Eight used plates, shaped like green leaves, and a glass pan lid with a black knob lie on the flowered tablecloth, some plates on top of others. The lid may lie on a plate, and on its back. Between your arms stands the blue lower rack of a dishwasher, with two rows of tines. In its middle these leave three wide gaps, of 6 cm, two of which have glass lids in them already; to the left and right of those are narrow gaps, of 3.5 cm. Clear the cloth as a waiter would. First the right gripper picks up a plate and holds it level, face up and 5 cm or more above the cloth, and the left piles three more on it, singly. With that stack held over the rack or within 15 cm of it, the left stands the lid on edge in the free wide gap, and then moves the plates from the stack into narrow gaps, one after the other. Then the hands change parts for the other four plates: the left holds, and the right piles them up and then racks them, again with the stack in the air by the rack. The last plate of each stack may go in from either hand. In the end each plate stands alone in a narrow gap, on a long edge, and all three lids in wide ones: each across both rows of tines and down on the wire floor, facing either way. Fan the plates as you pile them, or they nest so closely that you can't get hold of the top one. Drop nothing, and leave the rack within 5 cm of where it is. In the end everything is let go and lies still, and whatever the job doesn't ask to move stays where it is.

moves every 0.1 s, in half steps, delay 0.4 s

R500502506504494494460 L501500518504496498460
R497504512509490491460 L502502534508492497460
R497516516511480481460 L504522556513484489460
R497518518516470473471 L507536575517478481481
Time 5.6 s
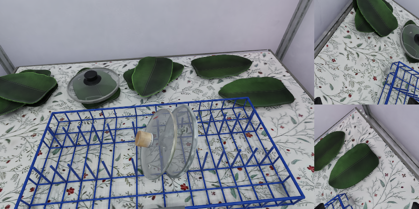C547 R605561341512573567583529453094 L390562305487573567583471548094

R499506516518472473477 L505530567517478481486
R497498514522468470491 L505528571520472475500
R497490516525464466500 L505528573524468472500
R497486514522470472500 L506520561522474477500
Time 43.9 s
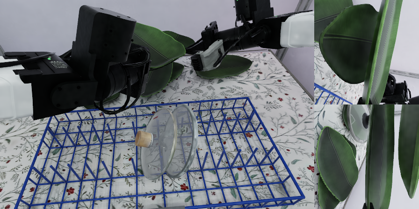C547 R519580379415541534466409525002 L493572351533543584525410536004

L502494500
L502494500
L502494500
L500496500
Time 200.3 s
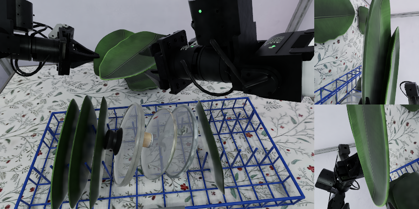C547 R494563341428536559521593468041 L460576368585540534541409505002

R570576525493494485500
R555564518495494490500
R557570518493494487486
R559578518489494487486
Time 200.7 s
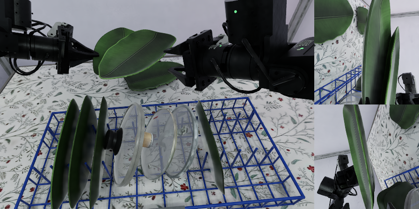C547 R507567347430537561522593469041 L460575367585540535541409504002

R567586523487496485490
R559586518487496487500
R559594518485496487500
R561602518483496487500
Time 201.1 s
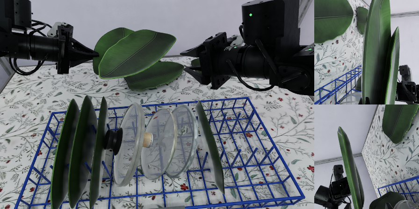C547 R517571353432538562524592470032 L460575367585540535541409504002

R568608525483498487500
R561608520481498487500
R561610520481498487500
R561604520483496489500
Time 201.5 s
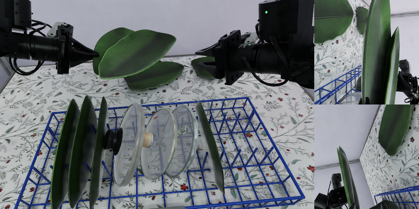C547 R526573358435539565526592471027 L460575367585540535541409504002

R570604527483496489500
R557596520483496491500
R557596518482496493500
R553590518484496495500
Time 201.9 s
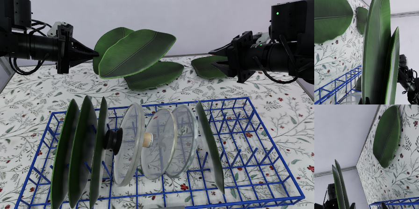C547 R536578365438541567528591470027 L460575367585540535541409504002

R564588527484496495500
R557582522484498495500
R559582522486498495500
R555576522486496497500
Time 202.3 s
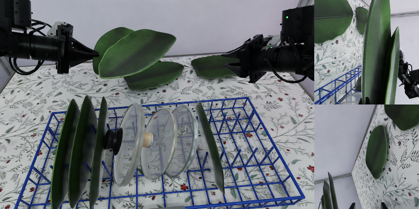C547 R547584370442544568531590468027 L460575367585540535541409504002

R562580529488496497500
R556576524486498499500
R559580520486498499500
R555578518486496501500
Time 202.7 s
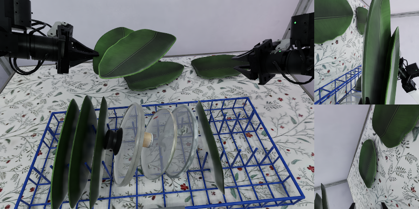C547 R557590375445547569532588466027 L460575367585540535541409504002

R562580525488496501500
R555576518488496501500
R555580516486496501500
R553580514486494503500
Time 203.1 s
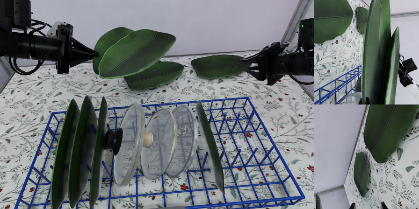C547 R567596380448549570533587464027 L460575367585540535541409504002

R561582520486494503500
R553582510484496503500
R554586508484496505500
R546584505482494505500
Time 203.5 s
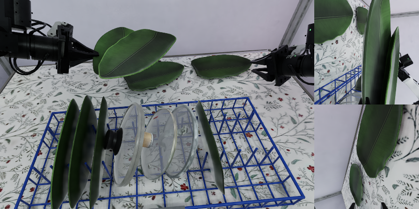C547 R577600386450549571533587463027 L460575367585540535541409504002

R547580509481494507500
R548580507481496507500
R530576494479496507500
R506572494481494507500
